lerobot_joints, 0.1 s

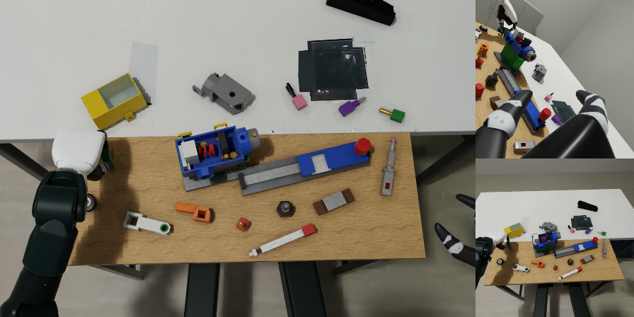R joints 5 -25 -32 -20 -6 -20 17, 337 -298 230, 56 83 -5, 68 -42 61, 49, tips 10 63 189, 26 128 188, 7 87 132, -14 98 127, -34 112 121. L joints -32 34 -9 -15 68 13 -65, 471 305 64, 17 -22 -96, 97 23 12, 22, tips 11 104 181, 1 134 195, 15 94 146, 37 102 140, 57 114 131. Camera 180 39 1017, 29 0 -96, 1 -100 0
{"right_j1.pos": 5.1, "right_j2.pos": -25.1, "right_j3.pos": -32.1, "right_j4.pos": -20.0, "right_j5.pos": -6.5, "right_j6.pos": -20.4, "right_j7.pos": 17.2, "right_grip.pos": 50, "right_thumb_x.pos": 9.9, "right_thumb_y.pos": 62.5, "right_thumb_z.pos": 189.3, "right_index_x.pos": 25.7, "right_index_y.pos": 128.5, "right_index_z.pos": 187.8, "right_middle_x.pos": 7.1, "right_middle_y.pos": 87.2, "right_middle_z.pos": 131.7, "right_ring_x.pos": -14.4, "right_ring_y.pos": 98.1, "right_ring_z.pos": 126.8, "right_little_x.pos": -33.8, "right_little_y.pos": 112.1, "right_little_z.pos": 120.9, "left_j1.pos": -31.7, "left_j2.pos": 34.3, "left_j3.pos": -9.4, "left_j4.pos": -15.0, "left_j5.pos": 67.6, "left_j6.pos": 12.7, "left_j7.pos": -64.6, "left_grip.pos": 22, "left_thumb_x.pos": 11.1, "left_thumb_y.pos": 103.6, "left_thumb_z.pos": 181.0, "left_index_x.pos": 1.0, "left_index_y.pos": 134.1, "left_index_z.pos": 194.9, "left_middle_x.pos": 15.2, "left_middle_y.pos": 94.1, "left_middle_z.pos": 146.0, "left_ring_x.pos": 37.0, "left_ring_y.pos": 101.9, "left_ring_z.pos": 139.6, "left_little_x.pos": 57.1, "left_little_y.pos": 113.6, "left_little_z.pos": 131.4}

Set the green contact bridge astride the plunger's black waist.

{"right_j1.pos": 5.1, "right_j2.pos": -25.1, "right_j3.pos": -32.1, "right_j4.pos": -20.0, "right_j5.pos": -6.5, "right_j6.pos": -20.4, "right_j7.pos": 17.2, "right_grip.pos": 57, "right_thumb_x.pos": 9.8, "right_thumb_y.pos": 63.1, "right_thumb_z.pos": 189.2, "right_index_x.pos": 25.6, "right_index_y.pos": 128.1, "right_index_z.pos": 187.8, "right_middle_x.pos": 7.1, "right_middle_y.pos": 87.2, "right_middle_z.pos": 131.6, "right_ring_x.pos": -14.4, "right_ring_y.pos": 98.2, "right_ring_z.pos": 126.8, "right_little_x.pos": -33.8, "right_little_y.pos": 112.1, "right_little_z.pos": 120.9, "left_j1.pos": -30.3, "left_j2.pos": 32.3, "left_j3.pos": -6.9, "left_j4.pos": -14.8, "left_j5.pos": 69.5, "left_j6.pos": 10.3, "left_j7.pos": -64.4, "left_grip.pos": 0, "left_thumb_x.pos": 11.1, "left_thumb_y.pos": 103.7, "left_thumb_z.pos": 180.9, "left_index_x.pos": 1.1, "left_index_y.pos": 133.6, "left_index_z.pos": 194.7, "left_middle_x.pos": 15.2, "left_middle_y.pos": 94.1, "left_middle_z.pos": 146.0, "left_ring_x.pos": 37.0, "left_ring_y.pos": 101.9, "left_ring_z.pos": 139.6, "left_little_x.pos": 57.1, "left_little_y.pos": 113.6, "left_little_z.pos": 131.4}
